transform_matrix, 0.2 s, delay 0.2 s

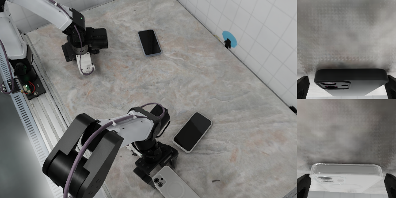R 232 -297 18, 9 -51 -86, 98 21 -2, 87. L 232 303 15, 9 49 -86, -98 19 1, 87. Camera 69 -465 832, 29 45 -85, 84 -54 0
right matrix: -0.186 0.978 0.090 0.232 0.838 0.206 -0.506 -0.297 -0.514 -0.019 -0.858 0.018; gripper: 0.087
left matrix: -0.170 -0.981 0.089 0.232 -0.848 0.192 0.494 0.303 -0.502 0.008 -0.865 0.015; gripper: 0.087

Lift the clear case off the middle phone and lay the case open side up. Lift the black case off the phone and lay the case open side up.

right matrix: -0.185 0.979 0.084 0.232 0.859 0.203 -0.470 -0.297 -0.478 -0.014 -0.878 0.005; gripper: 0.069
left matrix: -0.160 -0.983 0.088 0.232 -0.864 0.183 0.469 0.304 -0.477 -0.001 -0.879 0.002; gripper: 0.069
